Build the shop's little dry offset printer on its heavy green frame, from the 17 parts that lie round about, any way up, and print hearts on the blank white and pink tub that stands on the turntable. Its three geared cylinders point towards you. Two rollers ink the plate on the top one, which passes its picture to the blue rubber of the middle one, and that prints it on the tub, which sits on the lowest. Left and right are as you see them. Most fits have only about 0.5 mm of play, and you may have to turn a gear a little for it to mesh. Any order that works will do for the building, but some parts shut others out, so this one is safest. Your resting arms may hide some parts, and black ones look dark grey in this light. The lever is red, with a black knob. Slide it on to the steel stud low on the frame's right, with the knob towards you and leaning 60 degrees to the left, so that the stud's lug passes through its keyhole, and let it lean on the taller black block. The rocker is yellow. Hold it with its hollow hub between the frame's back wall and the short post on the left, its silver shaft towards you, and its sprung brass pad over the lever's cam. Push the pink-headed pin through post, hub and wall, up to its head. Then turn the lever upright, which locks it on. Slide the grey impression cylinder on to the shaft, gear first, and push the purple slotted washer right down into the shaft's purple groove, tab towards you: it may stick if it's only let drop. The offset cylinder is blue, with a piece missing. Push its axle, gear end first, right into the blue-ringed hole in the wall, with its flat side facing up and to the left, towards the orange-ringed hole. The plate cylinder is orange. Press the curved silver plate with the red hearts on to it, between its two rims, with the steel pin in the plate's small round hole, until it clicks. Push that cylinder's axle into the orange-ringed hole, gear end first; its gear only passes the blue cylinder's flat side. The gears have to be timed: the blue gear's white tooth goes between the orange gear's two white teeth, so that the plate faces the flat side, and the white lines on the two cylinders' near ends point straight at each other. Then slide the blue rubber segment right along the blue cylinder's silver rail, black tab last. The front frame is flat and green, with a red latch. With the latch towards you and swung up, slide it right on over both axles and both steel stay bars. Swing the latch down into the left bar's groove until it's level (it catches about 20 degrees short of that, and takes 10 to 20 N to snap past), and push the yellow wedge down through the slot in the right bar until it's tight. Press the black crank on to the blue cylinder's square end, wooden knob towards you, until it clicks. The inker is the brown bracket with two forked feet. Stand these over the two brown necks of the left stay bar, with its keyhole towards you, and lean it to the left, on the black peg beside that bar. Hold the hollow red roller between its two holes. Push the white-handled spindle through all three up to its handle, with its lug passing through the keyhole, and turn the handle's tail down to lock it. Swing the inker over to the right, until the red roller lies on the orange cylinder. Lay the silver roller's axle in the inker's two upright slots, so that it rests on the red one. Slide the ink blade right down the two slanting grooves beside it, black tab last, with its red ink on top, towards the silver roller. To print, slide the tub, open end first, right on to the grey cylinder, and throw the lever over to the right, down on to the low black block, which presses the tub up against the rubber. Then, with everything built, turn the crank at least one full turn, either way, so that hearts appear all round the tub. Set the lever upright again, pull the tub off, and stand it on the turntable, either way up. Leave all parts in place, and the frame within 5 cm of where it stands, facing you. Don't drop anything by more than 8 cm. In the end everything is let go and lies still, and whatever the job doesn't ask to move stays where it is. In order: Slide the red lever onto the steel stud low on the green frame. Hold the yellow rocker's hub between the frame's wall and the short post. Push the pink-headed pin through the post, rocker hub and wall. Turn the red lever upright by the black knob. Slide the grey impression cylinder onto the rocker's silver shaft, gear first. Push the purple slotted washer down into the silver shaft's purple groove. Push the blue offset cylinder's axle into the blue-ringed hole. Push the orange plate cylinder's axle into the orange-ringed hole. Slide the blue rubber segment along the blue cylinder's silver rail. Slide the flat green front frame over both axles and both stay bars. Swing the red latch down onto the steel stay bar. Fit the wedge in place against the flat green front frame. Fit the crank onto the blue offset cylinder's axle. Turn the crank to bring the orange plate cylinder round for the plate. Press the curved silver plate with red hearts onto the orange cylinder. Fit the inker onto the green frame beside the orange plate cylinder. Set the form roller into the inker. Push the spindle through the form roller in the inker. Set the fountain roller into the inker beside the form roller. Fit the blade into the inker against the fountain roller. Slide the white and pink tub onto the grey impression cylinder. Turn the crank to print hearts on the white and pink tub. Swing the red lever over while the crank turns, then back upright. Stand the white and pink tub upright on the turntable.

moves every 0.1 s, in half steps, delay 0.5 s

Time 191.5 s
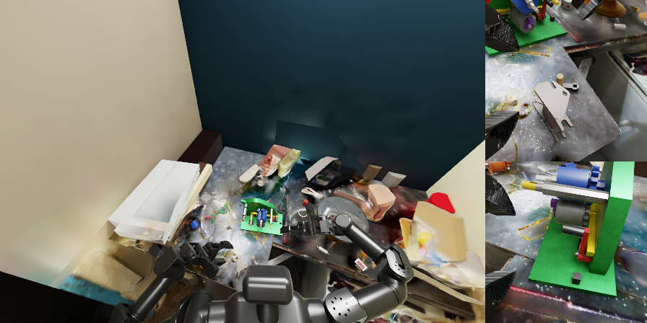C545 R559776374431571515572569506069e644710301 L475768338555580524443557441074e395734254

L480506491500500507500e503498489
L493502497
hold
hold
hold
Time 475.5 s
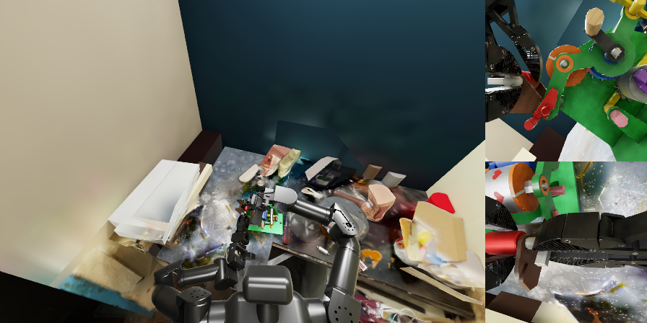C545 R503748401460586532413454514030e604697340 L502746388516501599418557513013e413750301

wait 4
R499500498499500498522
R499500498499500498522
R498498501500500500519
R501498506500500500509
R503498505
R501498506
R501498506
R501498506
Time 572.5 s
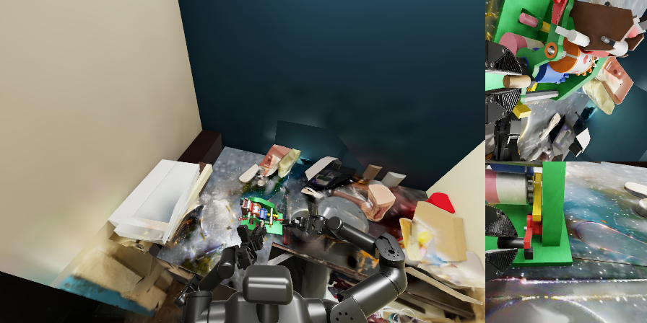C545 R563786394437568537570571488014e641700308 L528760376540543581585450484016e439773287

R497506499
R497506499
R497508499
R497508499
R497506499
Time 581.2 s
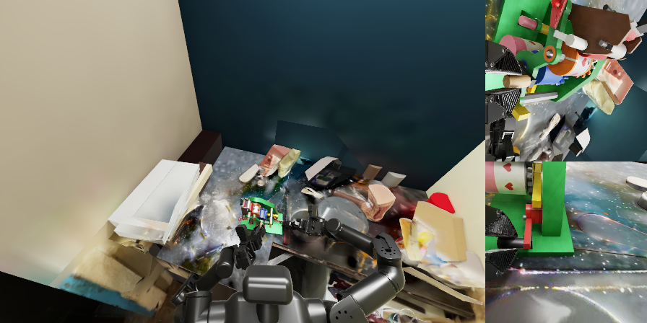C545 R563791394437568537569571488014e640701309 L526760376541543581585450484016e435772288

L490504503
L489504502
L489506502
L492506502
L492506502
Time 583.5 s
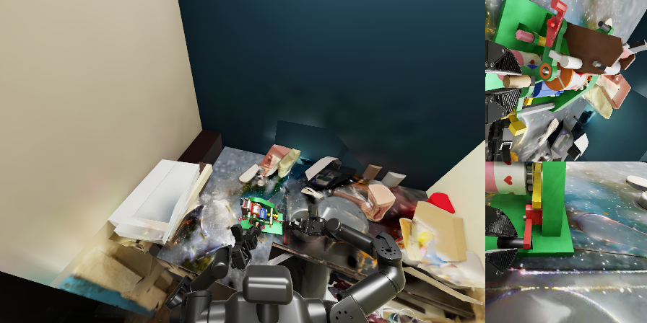C545 R563790394437569537570570488014e640701309 L520761377540543581585450484016e430770285

R486474504
R483472503
R480472502
R480474502
R479476503
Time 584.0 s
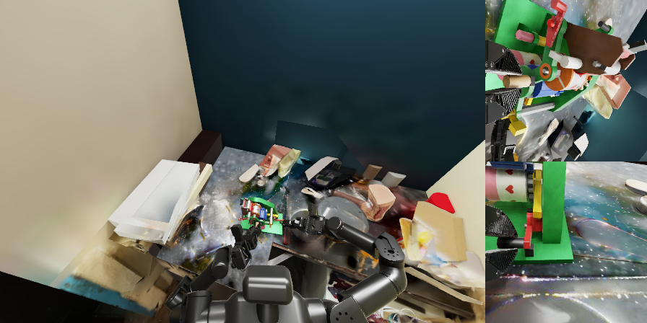C545 R563786394438569537570570487014e641700308 L520761377540543581585450484016e430770285

R476476503
R474478504
R474480504
R479486503
R483492503
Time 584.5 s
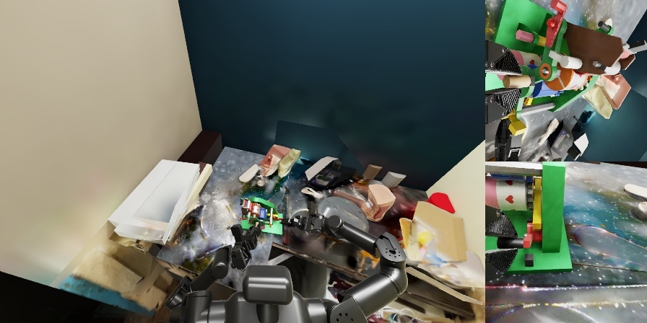C545 R561782394438569537570570487014e641698308 L520761377540543581585450484016e430770285

R487494501
R489496502
R489496502
R489498502
R491498501
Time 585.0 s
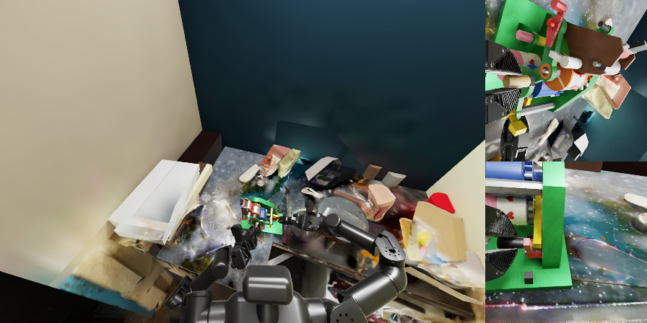C545 R556778395437568537569571488014e640697309 L520761377540543581585450484016e430770285

R491498501
R493498500
R493498500
R491498501
R489498502
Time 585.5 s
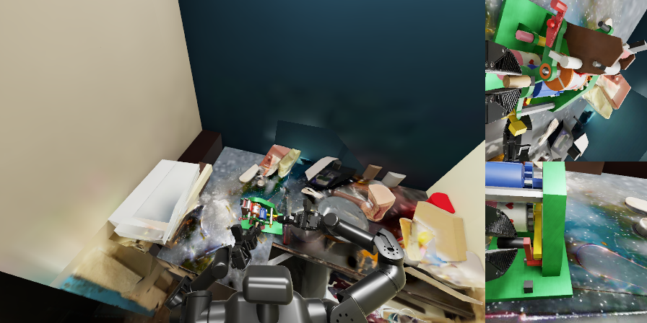C545 R553777396437568537569571488014e639697311 L520761377540543581585450484016e430770285

R489500502
R489500502
R491500501
R496500500
hold
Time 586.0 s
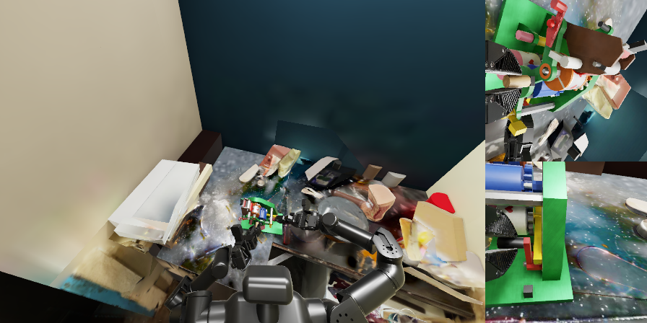C545 R551777396437568537569571488014e638697312 L520761377540543581585450484016e430770285

hold
hold
hold
R499500498500500500522 L500500500
R499500498500500500522
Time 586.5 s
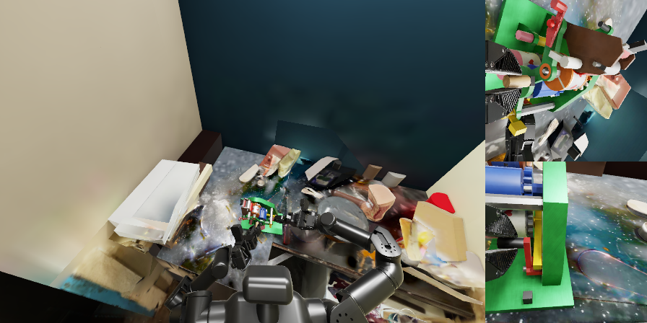C545 R549777396437568537569571488014e638697313 L520761377540543581585450484016e430770285

R500500500500500500519 L500500500502500499522
R500498500500500500508 L500500500502500499522
L501502497500500500518
L502502496498500501508
R497496499
R497496499 L505500497
L505500497
L505500497
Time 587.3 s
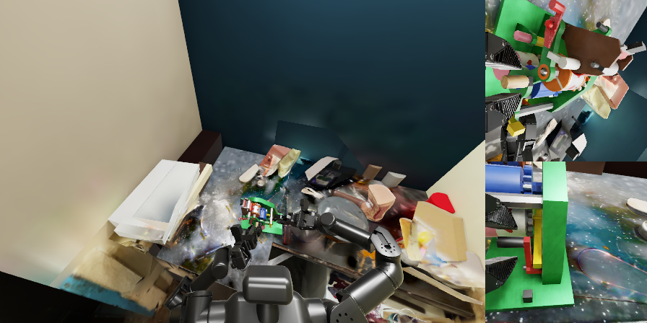C545 R550777396437568537570571488034e638697313 L520761378540542581585450484035e430770285

L505500497
L504500495
L504500495
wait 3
L497496488
L492490479
L487488475
L489492481
L487502482498502501500
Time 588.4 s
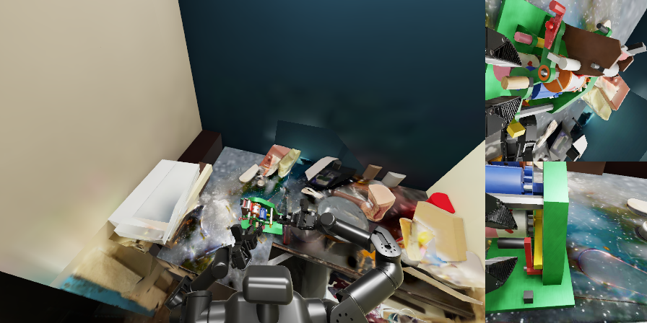C545 R549777396437568537570571488034e638697313 L520761378540543581585450485037e430770285

L482510481495504503500
L482512481493504504500
L482512481493504504500
L480512479494504506500
L479512480494504506500
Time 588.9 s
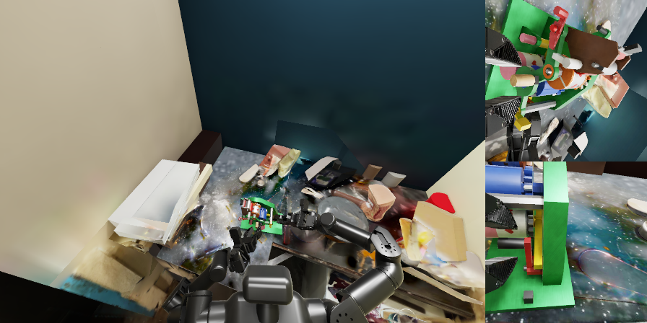C545 R549777396437568537570571488034e638697313 L518759372540543581585450484037e427769283

L487508487495502503500
L485508490495502503500
L480508486493504504500
L473510486492504507500
L473510486492506507500
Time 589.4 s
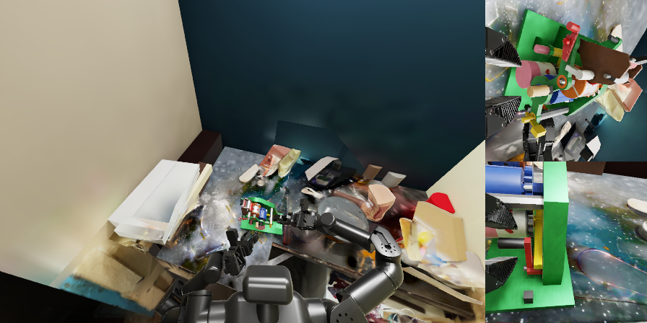C545 R549777396437568537570571488034e638697313 L514762367542550576586452483037e421766281

L475508485491506505500
L474508488491504505500
L479506489494504506500
L476502491494504506500
L472496491491504505500
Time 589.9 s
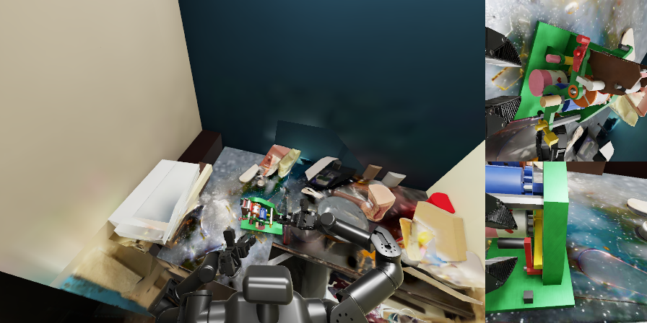C545 R549777396437568537570571488034e638697313 L509765363543557570587455483037e415761280

L467492496493504504500
L468492498493504504500
L467494496490504503500
L467492496491504505500
L472494500495504503500
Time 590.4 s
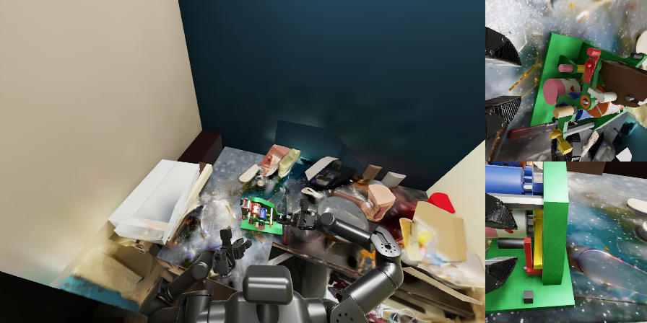C545 R549777396437568537570571488034e638697313 L504766359544564563588456483037e408755281

L453464503488508503500
L427436502476514503500
L423406532484512500500
L439398546489510497500
L468438533496504498500
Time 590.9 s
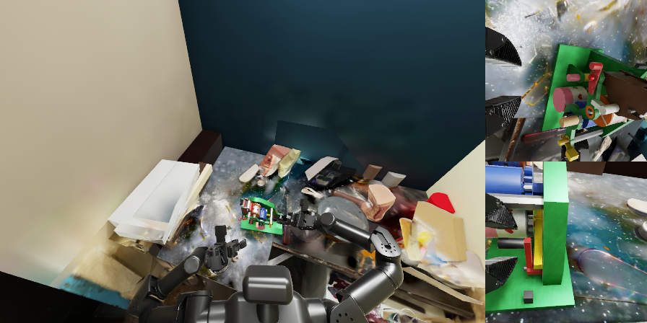C545 R549777396437568537570571488034e638697313 L497764357545569556588457481037e400744283

L486478520
hold
hold
hold
R512488493
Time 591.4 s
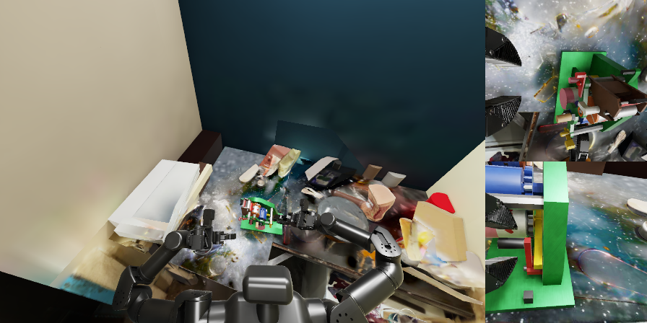C545 R549777396437568537570571488034e638696312 L484747360552576539586453479037e394728289

R524474486
R518458464
R504448444
R490440425501498502540
R486434418501498502540
R481432414501500502539
R479430415504500502521
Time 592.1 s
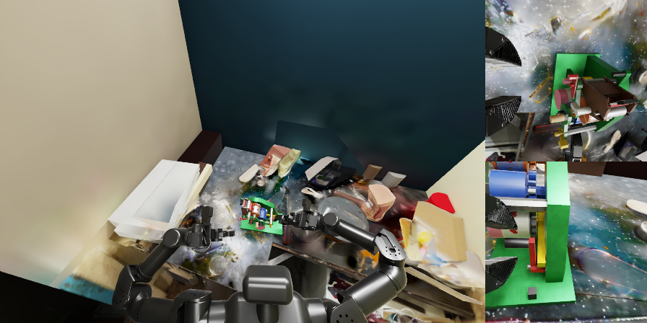C545 R553772392438569537570570487034e641697306 L483747361551576539586453479037e393727289

R485458448504498502510
R494484485
hold
hold
hold
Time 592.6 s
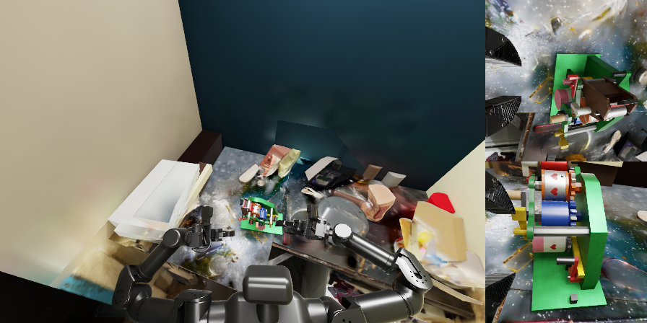C545 R550757371437569537570571487079e648699291 L483747361551576539586453479037e393727289

R502504499499500498500e499500503
R503512501500498493500e499498505
R503524501503496489500e497496514
R500538500502494485500e496496521
R499548498503492482500e493498527
R495554499506488478500e490500534
R492560498508486474500e487504540
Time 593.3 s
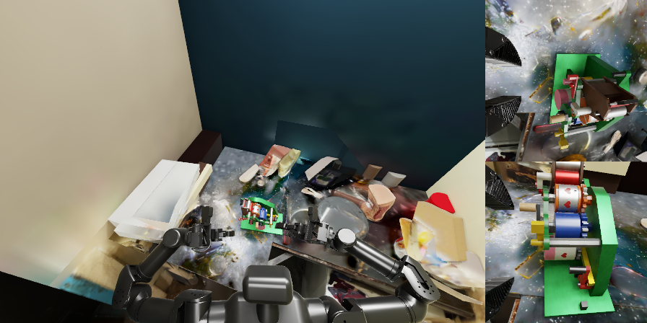C545 R549756369438569537571570489082e649701287 L483747361551576539586453479037e393727289

R485562498509484476500e486508546
R475564497510482478500e481516551
R464562498513480478500e478526553
R450558495515480482500e475538555
R438554493515480486500e471550552
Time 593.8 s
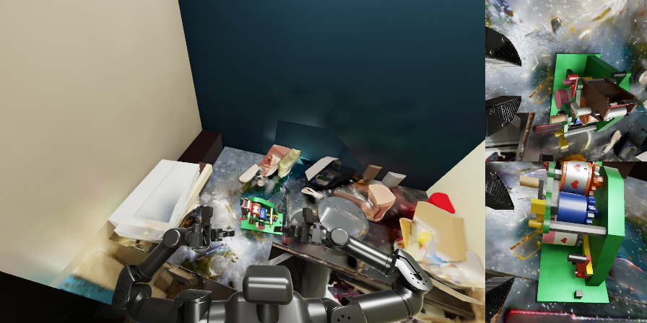C545 R550767371449577537583556499082e647701294 L483747361551576539586453479037e393727289

R424548490516480492500e468560547
R414540489520482498500e465572542
R407530485520486502500e461582533
R399518483517488509500e458592523
R399506483518494515500e457600510
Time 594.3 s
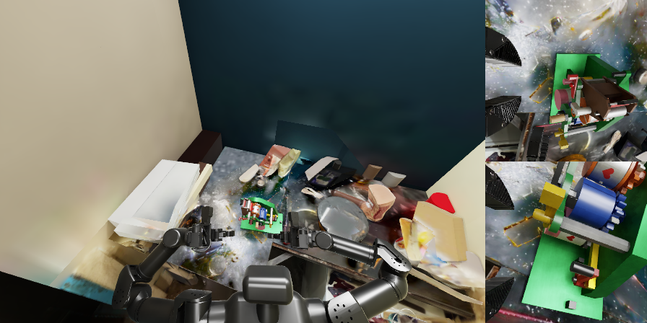C545 R541781372457580541590537521082e641709306 L483747361551576539586453479037e393727289

R408494490517502518500e455604494
R416486487515506521500e454606481
R430476495514512524500e452604466
R452476501512520523500e452600454
R472476507509526523500e452594443
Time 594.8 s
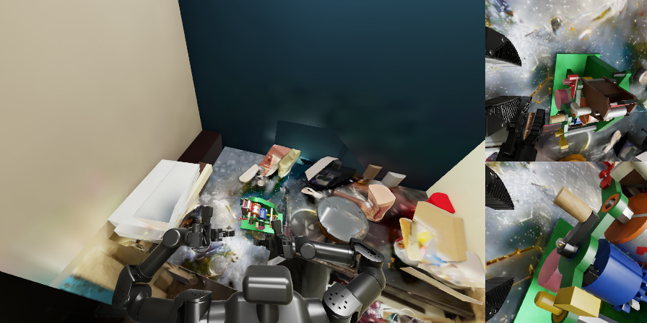C545 R518786372450569553586533538082e632728313 L483747361551576539586453479037e393727289

R491478512506530522500e453586433
R512484516503532521500e455576424
R531494517501534518500e457564421
R547504516499538514500e459554420
R555510514497536511500e461544423
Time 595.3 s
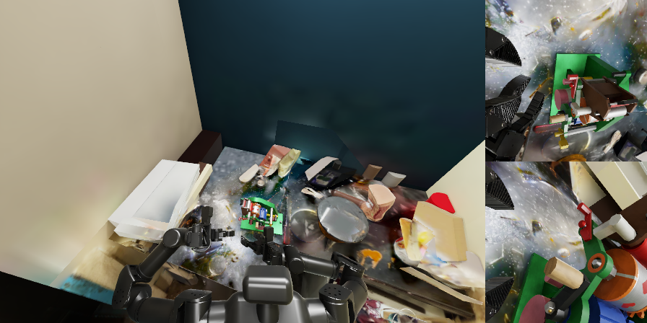C545 R504779373448550569585542533082e620752305 L483747361551576539586453479037e393727289

R561516508495534508500e465536426
R563518504496532505500e471526431
R556520499496528505500e474520441
R547520497497522502500e480514451
R536516497497516502500e486508464
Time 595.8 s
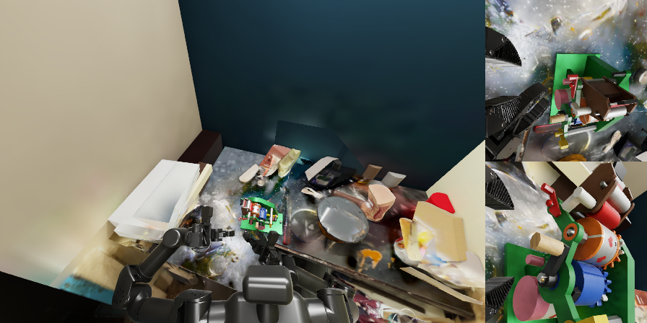C545 R513776379467541585585553508082e610768287 L483747361551576539586453479037e393727289

R521512497497510502500e491504477
R508506498e497502490
hold
hold
hold
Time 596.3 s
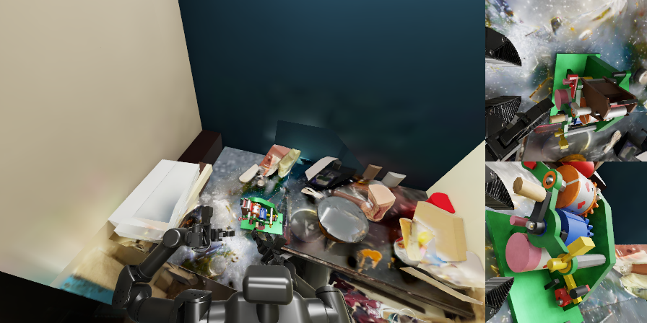C545 R526779380485542590583554488082e604773275 L483747361551576539586453479037e393727289

hold
R498506508
R496510516502500499500
R496510521
R498508520
R498504513
R500502512
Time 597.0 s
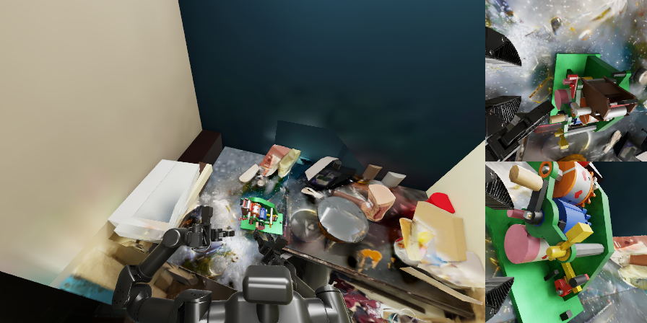C545 R527781380487543589582555486082e603774273 L483747361551576539586453479037e393727289

R498504513
R498506515
R498504515
R498504513
R498502513
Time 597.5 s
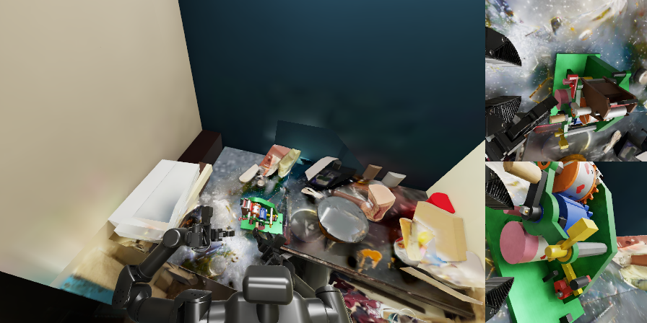C545 R527783384487542590583554486082e602774275 L483747361551576539586453479037e393727289

R499502510
R499502510
R499502510503500501500
R499502510
R499504510
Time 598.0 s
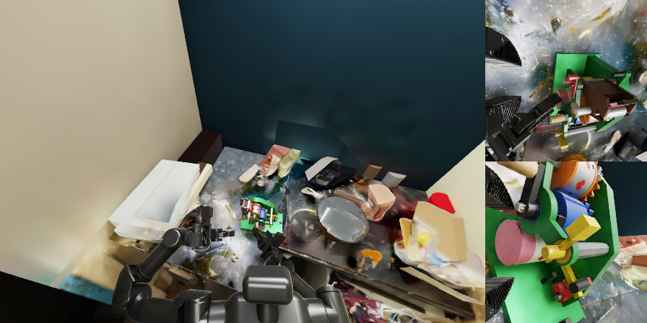C545 R526784387487542590583554486082e601774276 L483747361551576539586453479037e393727289

R497502511
R497502511
R499502510
R499502510
R499502510
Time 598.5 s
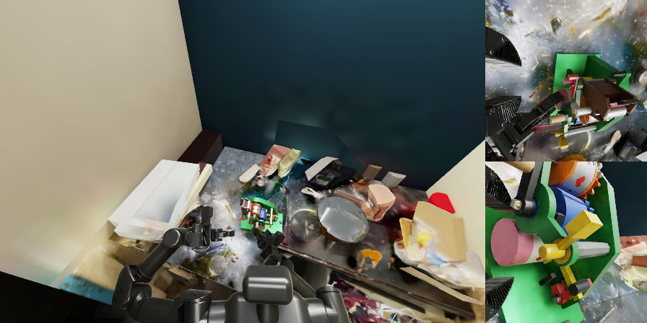C545 R526785389487541590583555487082e600775277 L483747361551576539586453479037e393727289

R499500505500500500460
R499498503500500500460
R499498503500500500460
R501498502500500500460
R501498502500500500460
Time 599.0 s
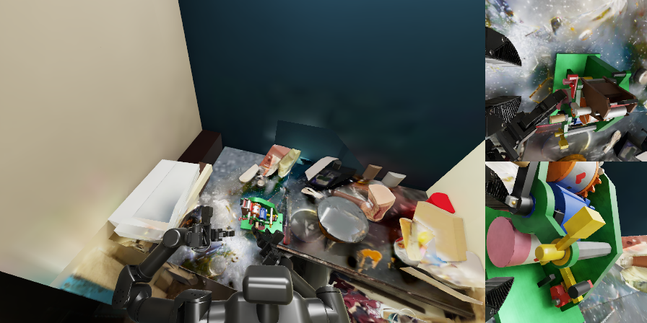C545 R526786391487541590583555487082e599775278 L483747361551576539586453479037e393727289

R501498502500500500460
R501500502
hold
hold
hold
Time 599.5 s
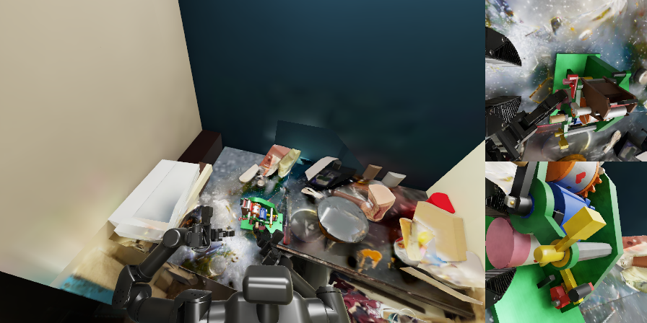C545 R526786391487541590583555487061e599775278 L483747361551576539586453479037e393727289

R501498497
R499498494
R496500486
R495500480
R496500477
R496500477
R496500477
R496500477
R496500477
R497500483
R497500483
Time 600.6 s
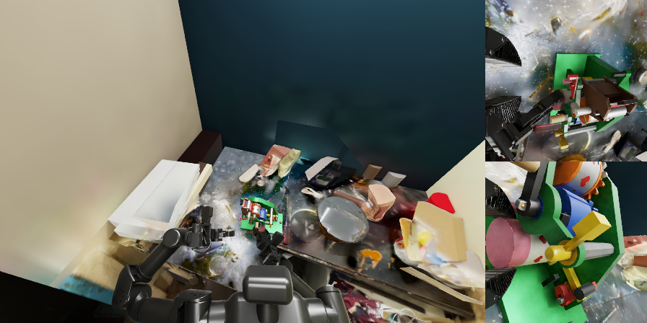C545 R525786387487541590583555486061e599775276 L483747361551576539586453479037e393727289

R496498481
R497500479
R497500479
R496500477
R496500477
